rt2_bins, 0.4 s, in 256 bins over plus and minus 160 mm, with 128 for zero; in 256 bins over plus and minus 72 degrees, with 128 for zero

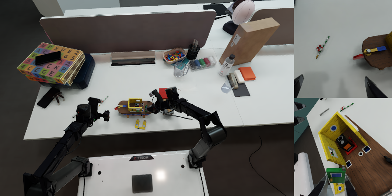R 305 -64 113, 13 85 -50, 67 -45 -59, 23. L 306 214 140, 72 -23 -66, -30 -95 -1, 87. Camera -124 -36 981, 50 -3 -87, -7 -100 -1

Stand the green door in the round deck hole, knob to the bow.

0 148 135 125 128 81 153 221 128 128 128 128 128 128 1
